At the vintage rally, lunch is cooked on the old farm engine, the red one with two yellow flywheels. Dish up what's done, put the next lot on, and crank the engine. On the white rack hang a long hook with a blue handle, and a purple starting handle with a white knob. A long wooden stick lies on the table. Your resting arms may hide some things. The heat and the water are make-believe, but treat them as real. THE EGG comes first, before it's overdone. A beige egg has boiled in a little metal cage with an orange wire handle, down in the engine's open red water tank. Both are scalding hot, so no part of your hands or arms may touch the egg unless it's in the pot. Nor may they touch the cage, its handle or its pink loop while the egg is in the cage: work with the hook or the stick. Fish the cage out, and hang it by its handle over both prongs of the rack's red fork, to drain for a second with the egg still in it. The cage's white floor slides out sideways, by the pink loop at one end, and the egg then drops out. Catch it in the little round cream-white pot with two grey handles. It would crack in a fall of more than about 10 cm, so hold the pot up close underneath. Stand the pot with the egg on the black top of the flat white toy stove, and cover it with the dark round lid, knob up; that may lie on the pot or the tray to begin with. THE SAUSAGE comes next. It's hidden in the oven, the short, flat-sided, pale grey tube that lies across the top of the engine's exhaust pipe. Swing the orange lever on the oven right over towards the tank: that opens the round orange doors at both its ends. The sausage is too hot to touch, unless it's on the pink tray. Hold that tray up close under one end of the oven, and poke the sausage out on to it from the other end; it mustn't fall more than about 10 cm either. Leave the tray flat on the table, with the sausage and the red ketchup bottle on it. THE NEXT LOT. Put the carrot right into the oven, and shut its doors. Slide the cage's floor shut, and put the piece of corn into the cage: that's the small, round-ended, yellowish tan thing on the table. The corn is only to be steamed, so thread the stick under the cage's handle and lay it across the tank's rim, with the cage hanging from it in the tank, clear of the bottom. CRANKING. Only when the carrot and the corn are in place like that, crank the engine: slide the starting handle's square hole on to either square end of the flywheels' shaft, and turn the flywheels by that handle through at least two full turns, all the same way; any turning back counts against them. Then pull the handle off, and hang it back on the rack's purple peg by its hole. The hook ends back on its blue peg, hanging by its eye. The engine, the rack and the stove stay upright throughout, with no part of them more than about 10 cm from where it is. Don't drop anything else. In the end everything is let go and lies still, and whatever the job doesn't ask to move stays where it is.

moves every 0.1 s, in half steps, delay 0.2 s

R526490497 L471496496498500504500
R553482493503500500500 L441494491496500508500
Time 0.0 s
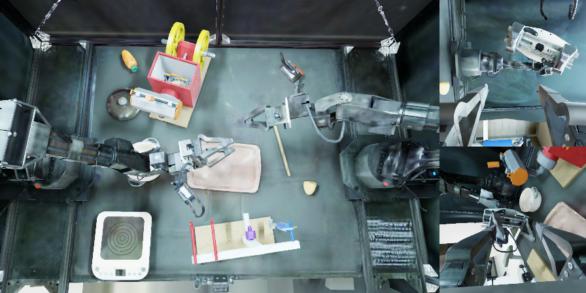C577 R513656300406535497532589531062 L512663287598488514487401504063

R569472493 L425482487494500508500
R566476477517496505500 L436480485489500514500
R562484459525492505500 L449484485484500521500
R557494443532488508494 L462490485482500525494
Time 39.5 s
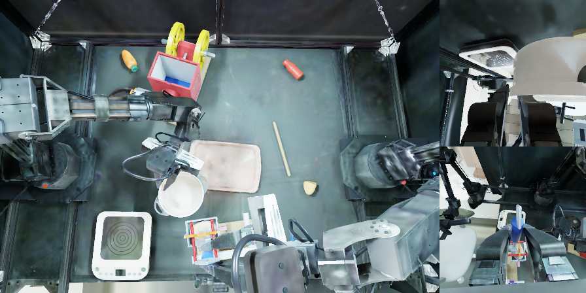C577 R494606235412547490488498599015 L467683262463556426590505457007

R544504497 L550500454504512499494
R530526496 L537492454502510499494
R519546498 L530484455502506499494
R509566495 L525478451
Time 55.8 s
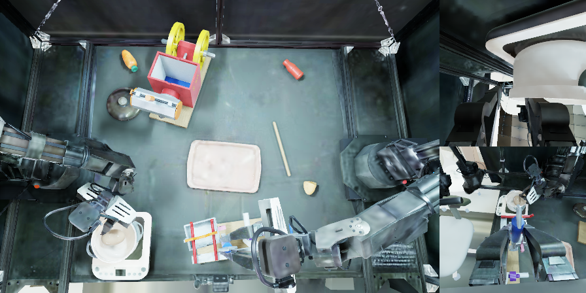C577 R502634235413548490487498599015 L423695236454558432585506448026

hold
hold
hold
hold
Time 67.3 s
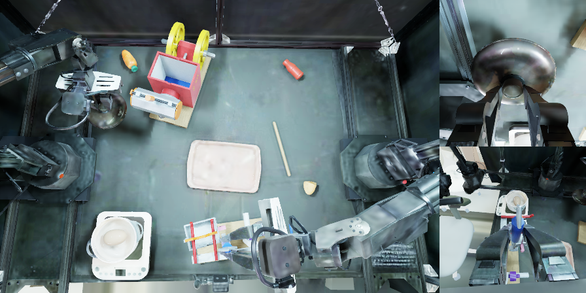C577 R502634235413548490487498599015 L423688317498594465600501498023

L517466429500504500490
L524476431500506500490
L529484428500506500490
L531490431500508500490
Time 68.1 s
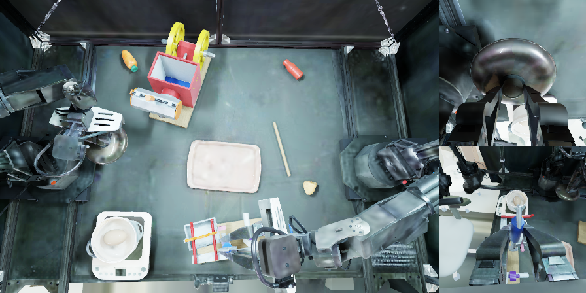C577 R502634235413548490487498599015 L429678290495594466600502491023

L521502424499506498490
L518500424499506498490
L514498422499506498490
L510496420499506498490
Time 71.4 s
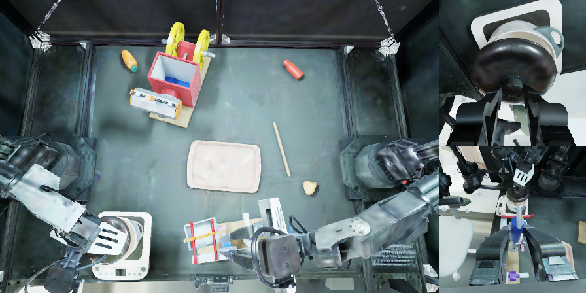C577 R502634235413548490487498599015 L433682230490594467597501474023

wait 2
L502512499
L503520497
L503524497
L497524500
L494526502
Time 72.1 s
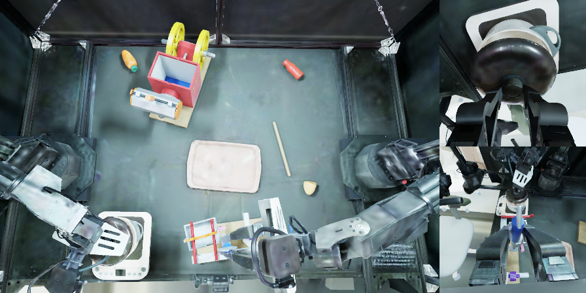C577 R502634235413548490487498599015 L435683229492594466597500475023

L493526504
L491528505
L489526506
L489520506
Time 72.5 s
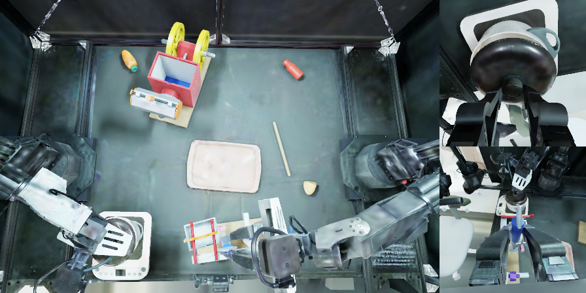C577 R502634235413548490487498599015 L436686229492594466597499476023

L488516507
L489510506
L489510506
L489510506
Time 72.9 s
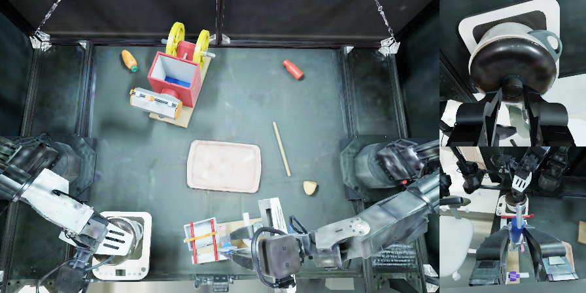C577 R502634235413548490487498599015 L436688229492594466597499476023

L491510505
L491508505
L493506504
L493508504
L494506505
L491506505
L493506504501502502521
L493506504501502502521
L493506504503502500517
L496504501
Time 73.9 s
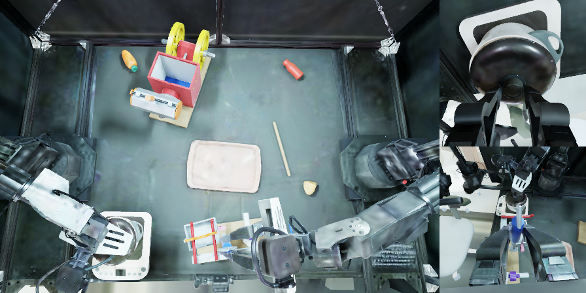C577 R502634235413548490487498599015 L435688229492594466597500475033

L497504503
hold
hold
hold
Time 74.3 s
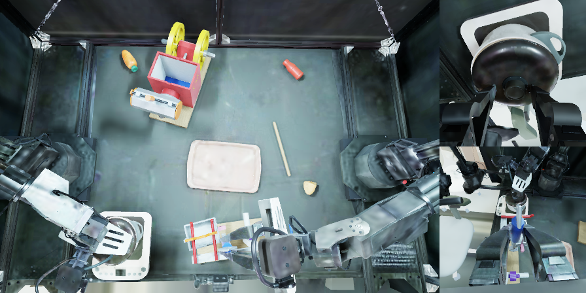C577 R502634235413548490487498599015 L435689229492594467597500474042

hold
hold
L497502503
L497502503
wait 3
L497502503
L497502503
R515498506502496499490 L499472508
R529496510502494499490 L500442513
R526494513 L506442508
R525494515498496501490 L520438522
R526494520498494501490 L527432537501496494500
R524494519 L527438537501496494500
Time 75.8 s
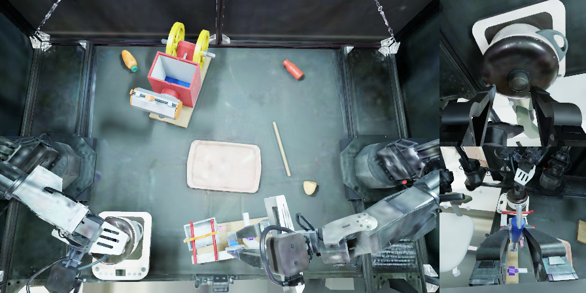C577 R505634235413548487484497599015 L433683231489594469596503473042

R512490531 L527448545502498496500
R503490542 L530454558503500495500
R499490552 L532452572505500493500
R498492542 L529460554502498493500
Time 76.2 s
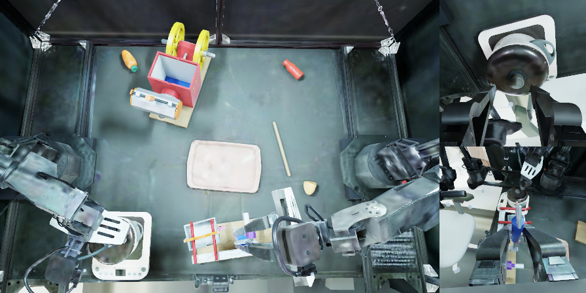C577 R508633239414548485481497598015 L436676238489595471596503473042

R505494535 L529460554502498493500
R509500534499502498490 L531460563505500493500
R510500538 L533456576505498493500
R510502531 L527462558505496493500
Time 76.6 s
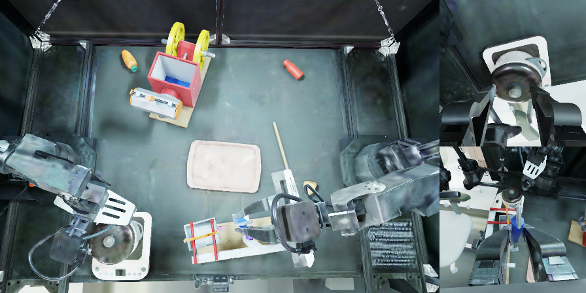C577 R508631246413548485482497598015 L440671249489596473596503472042

R523514522497510497490 L527464558505496493495
R540526514497514497490 L531460563505500493495
R549534509500516497490 L533456576505498493500
R539526504502510499490 L528464560506498495500
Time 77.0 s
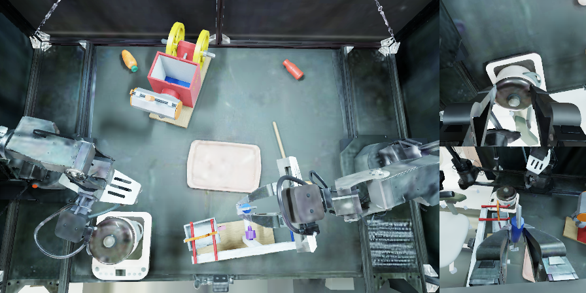C577 R511632251413548489487498599015 L443666259491597477596503472040

R539528504502510499490 L527466558506498495500
R543534509500514497490 L527462565506500495500
R550540508500516497490 L529458577506498495500
R539532504503510497490 L522464562506496495500
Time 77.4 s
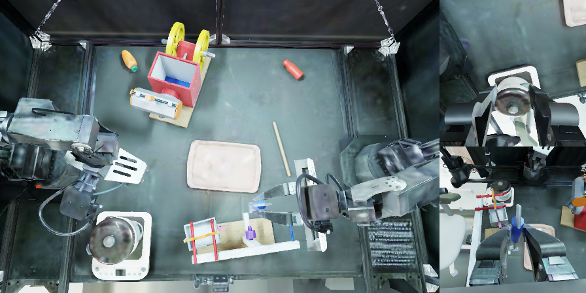C577 R518636253413549496495500600015 L447661270492598480596502471038

R539534507503510497490 L524464561506498495500
R543538509503514497490 L526462567506500495500
R550542508503518497490 L526458579507498496500
R538532505504512499490 L519464562507496496500
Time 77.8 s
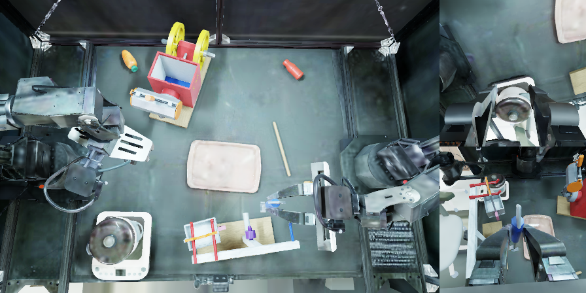C577 R526641254413550503504501600015 L451656280493598482595501470038

R538532508504512499490 L519466562507496496500
R543540511503516497490 L526464569506500495500
R550544508503518497490 L529464583508498494500
R538534505504512499490 L522470565506496495500
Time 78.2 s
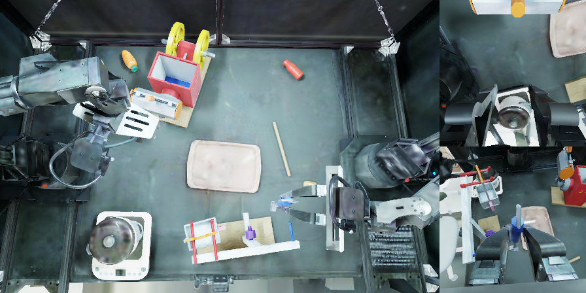C577 R533646255414550511513501599015 L455651291494599486595502470038

R536534507504512499490 L521472563507498496500
R540540508503514500490 L523472569507500496500
R543542506504514499490 L523474576507498496500
R537536504504512499490 L520476569506496495500
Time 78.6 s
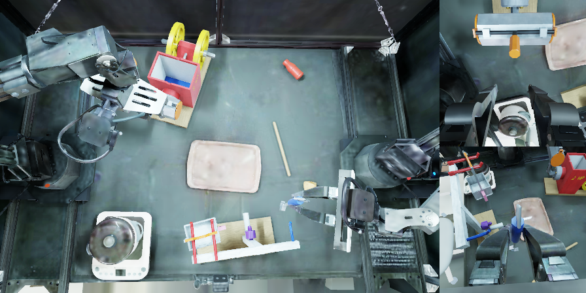C577 R541651256416551518522502598015 L459648302495599489595502469038

R533534506506512498490 L510480544505496496500
R530532509506512498490 L505484522
R526530507506510498490 L503486510
R521526506504508499490 L501486507
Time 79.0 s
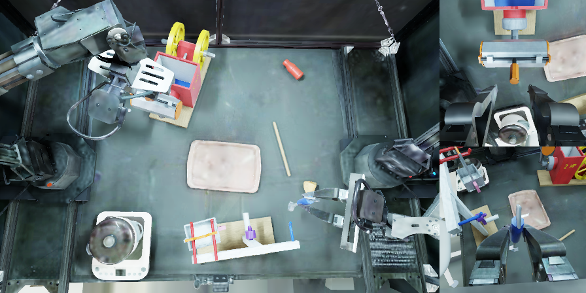C577 R547656256417551524529502596015 L462646311495599491595502470038

R518524506504508499490 L499486508
R517524505506506498490 L499488508
R515522506507506499490 L499490506
R515522506506506498490 L500494503
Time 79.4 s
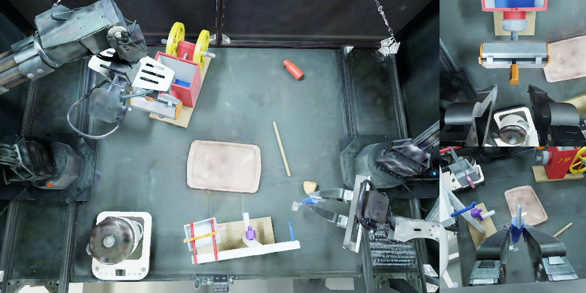C577 R551659257418551528534503594015 L462646311496599491595502470038

R515520503506504498490 L500496503
R511516504506504498490
R505514503507502499490
R502510506
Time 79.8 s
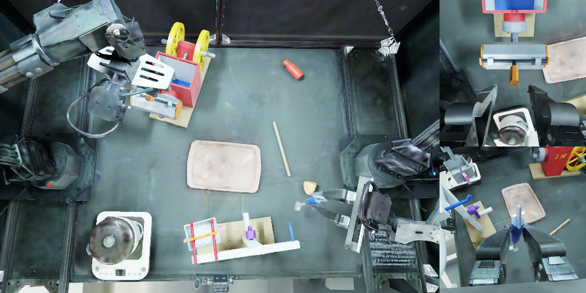C577 R553660257419551530536503593015 L462645312496600491596501470038

R502510506
R500508503
R500508503
R500506503
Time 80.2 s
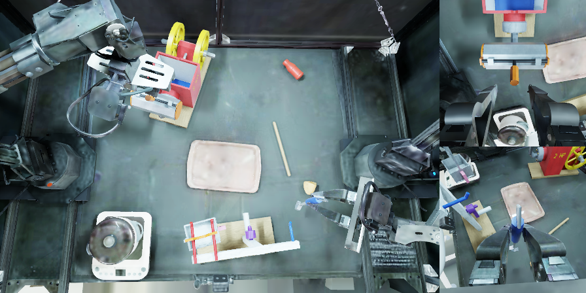C577 R554661257420551531537502593015 L462645312496600491596501470038

R501504502
hold
hold
hold
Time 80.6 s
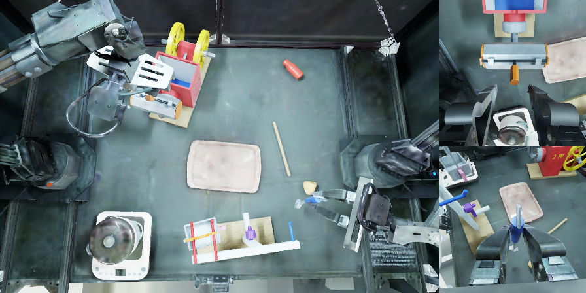C577 R554662257420550532537500593014 L462645312496600492596501470038

hold
L500516500
L501528502
L500536500
L497528500
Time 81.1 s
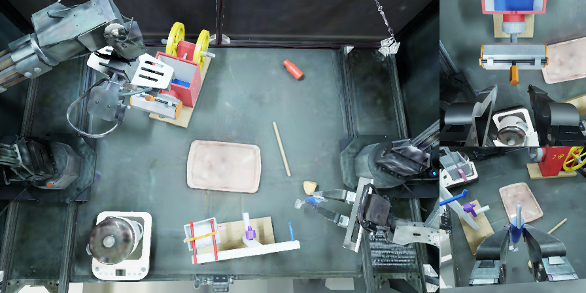C577 R554662257420550532537499593014 L462645312497600492596500471038

L496524498
L495524497
L496526498
L496526498
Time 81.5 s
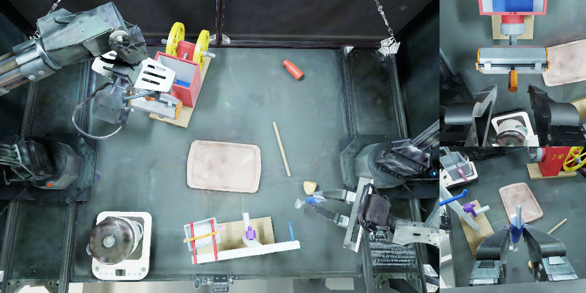C577 R554662257420550532537499593014 L462649312498600492596500471038

L496526498
L494526499
L493520498
L495514497
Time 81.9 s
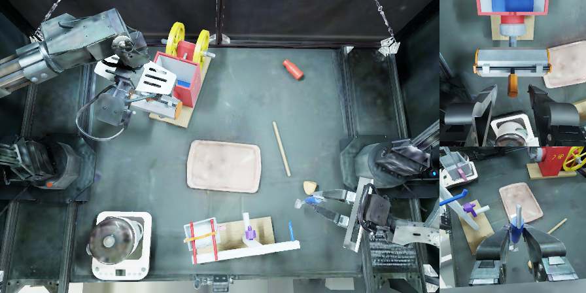C577 R554662257420550532537499593014 L463652312498600492596500471038

L495510497
L496508498
L495508497
L495508497
L496506498
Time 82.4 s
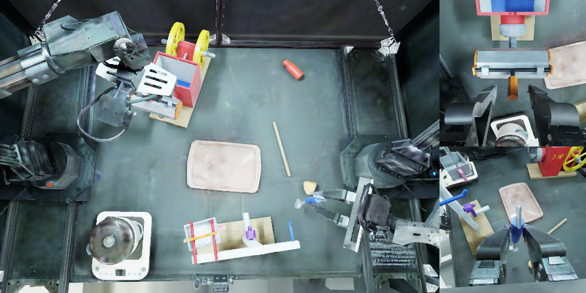C577 R554662257420550532537499593014 L462653312497600492596500471038

L499504498
hold
hold
hold
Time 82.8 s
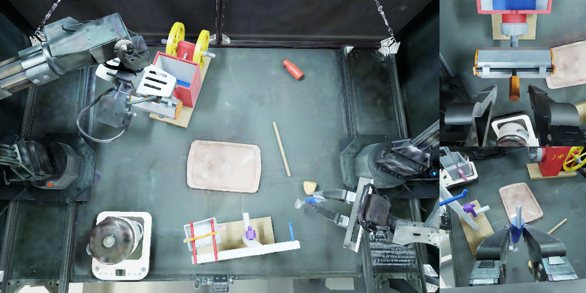C577 R554662257420550532537499593014 L462654312497600492596501470038

hold
L499502498500502500471
L499500498500502500471
L500500500500500500483
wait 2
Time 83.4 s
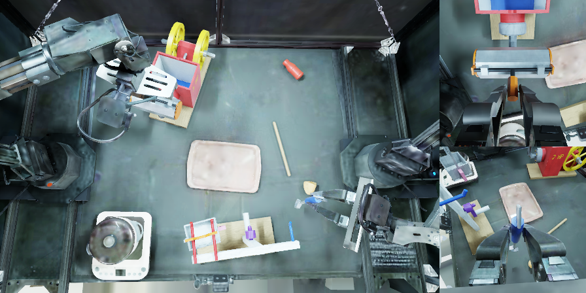C577 R554662257420550532537499593014 L462654312497600491595500470013

hold
L498500501500500500505
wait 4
L504498517
L509494534
L514500548
L518506560
L518518560
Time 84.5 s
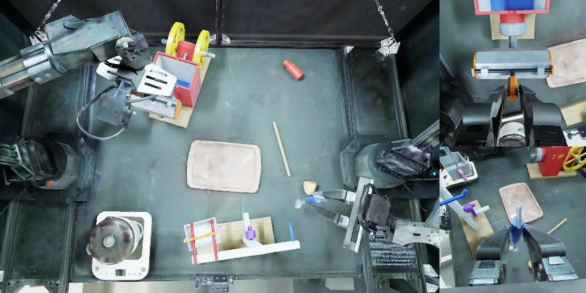C577 R554662257420550532537499593014 L462654313496599490595500468013

L517530559
L513526541
L511530532
L508532529
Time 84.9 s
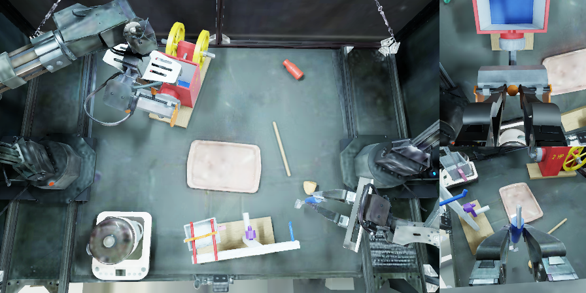C577 R554662257420550532537499593014 L465656320497600491595499469013

L507536528
L508528522
L505528516
L504528515
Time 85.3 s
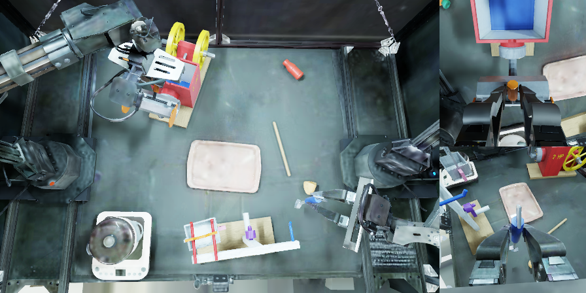C577 R554662257420550532537499593014 L465659323497600491595500469013

L504532515
L504532512
L504532512
L503530510
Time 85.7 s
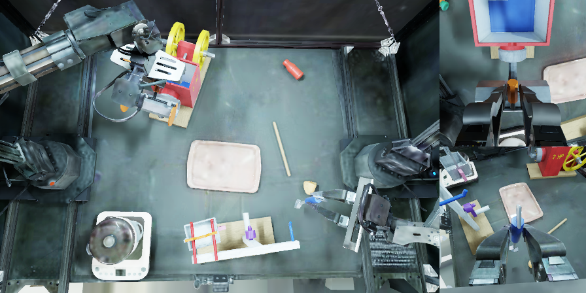C577 R554662257420550532537499593014 L466661324498600491595499469013

L503524510
L503520510
L503518510500498503522
L502516509500498503523
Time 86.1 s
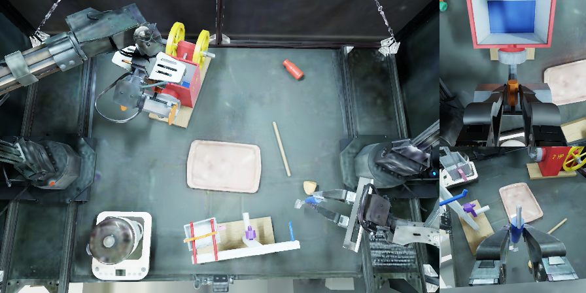C577 R554662257420550532537499593014 L466663324498600491595499469012

L505512506500498500514
L506512501
L504508499
L503504497
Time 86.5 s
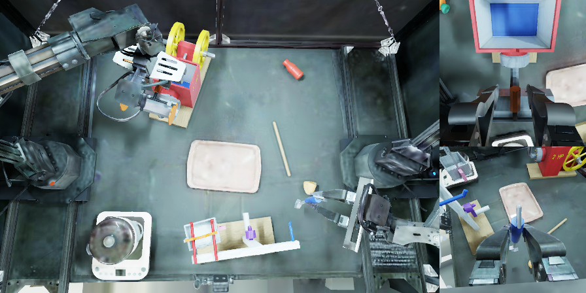C577 R554662257420550532537499593014 L466665326497600492595501470033

hold
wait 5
L502470499
L503438500
L517428499501490502500
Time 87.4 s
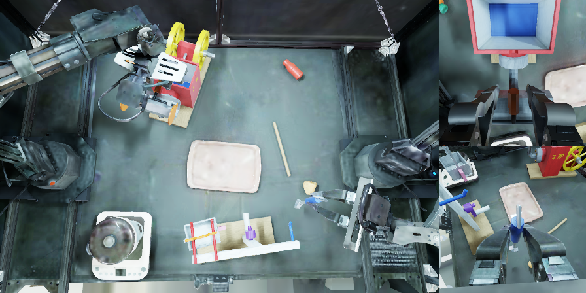C577 R554662257420550532537499593014 L466665326497600492595501470033

L532436498501480502500
L549458496503472503500
L559474493503466503500
L566490493503462503500
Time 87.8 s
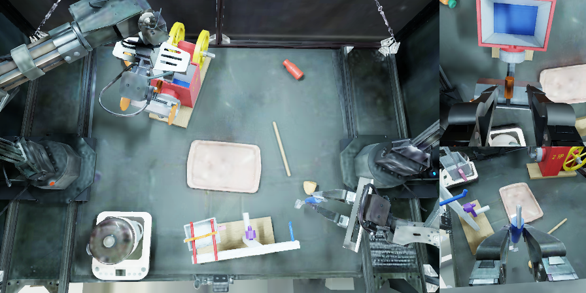C577 R554662257420550532537499593014 L469656326495599491598503480033

L566500490503460503500
L568512491503460500500
L566518490504460499500
L564528489504460499500
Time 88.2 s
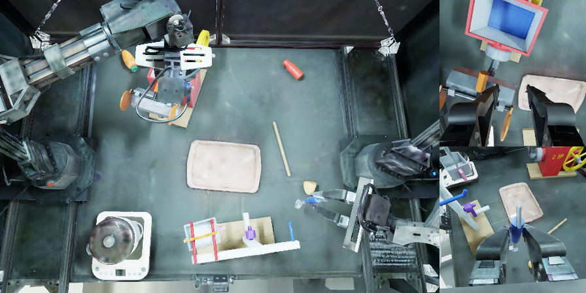C577 R554662257420550532537499593014 L479657325493599491600507506033

L565538488504460499500
L561542486505460496500
L559546483505460496500
L553544480505458496500
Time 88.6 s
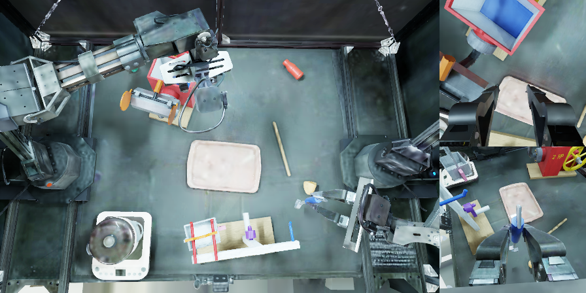C577 R554662257420550532537499593014 L489665323493599491594510534033

L549544475505458496500
L544540469506460495500
L539540466505460496500
L532538463506460498500
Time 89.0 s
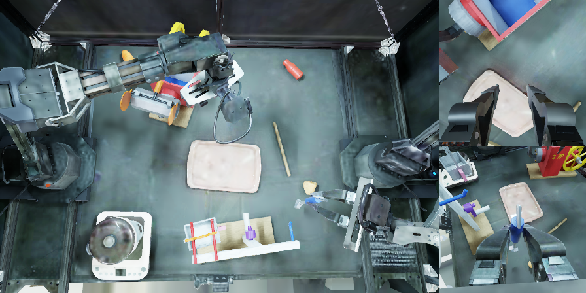C577 R554662257420550532537499593014 L497675319495600492580509559033

L528538462504460499500
L526538459506460498500
L524536460506460498500
L526536459506460498500
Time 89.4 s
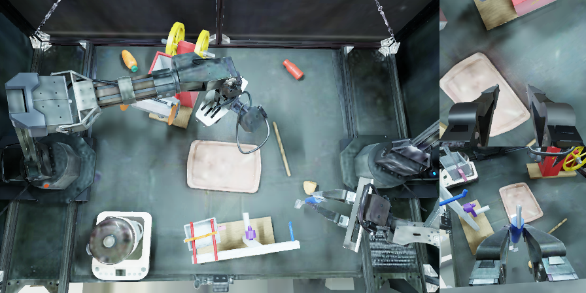C577 R554662257420550532537499593014 L502684313497600494560507579033

L525536461506460498500
L525540461506460498500
L525544464506460498500
L524544470506464495500
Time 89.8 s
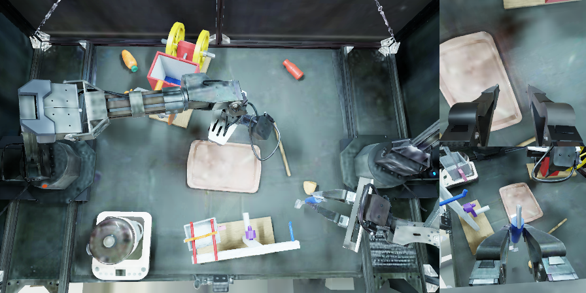C577 R554662257420550532537499593014 L506692306497600497536504593033

L520538474505472496500
L515522483505482496500
L508520491503490497500
L507518496503496497500
